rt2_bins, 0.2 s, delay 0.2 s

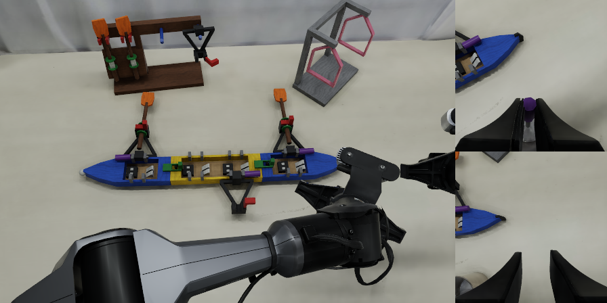R 267 -337 200, 57 -2 -82, -4 -100 0, 25. L 234 -208 139, 51 -29 -81, -51 -86 -1, 12. Camera -12 7 713, 52 -2 -85, -2 -100 2

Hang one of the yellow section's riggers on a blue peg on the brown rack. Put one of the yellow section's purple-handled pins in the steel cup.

0 128 128 128 128 128 128 192 128 128 121 128 128 128 255
